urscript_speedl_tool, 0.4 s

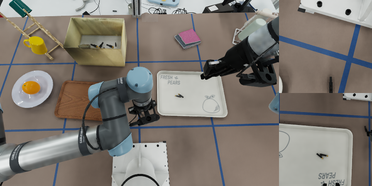R 261 418 200, -26 97 -1, -97 -26 -1, 17. L 17 613 87, 5 99 -16, -96 0 -29, 20. Camera 648, 0 95 30, 100 0 0

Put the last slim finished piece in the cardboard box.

speedl(in_tool([0.000, 0.000, 0.000, 0.00, 0.00, 0.00]), a=5) # right
rq_move(204) # right
speedl(in_tool([0.008, 0.002, 0.010, 0.00, 0.00, 0.00]), a=5) # left
rq_move(195) # left
